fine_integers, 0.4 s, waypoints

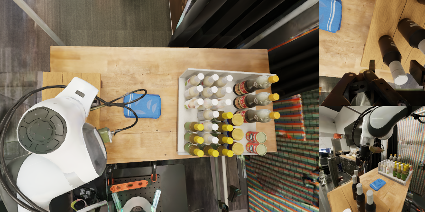R 511 184 292, 19 11 -98, -23 97 6, 53. Camera 452 7 912, 8 -14 -99, -2 -99 14
51074,18402,29181,-3284,29145,1255,5265

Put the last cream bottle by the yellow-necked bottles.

38406,33174,30932,-4908,28661,868,5246
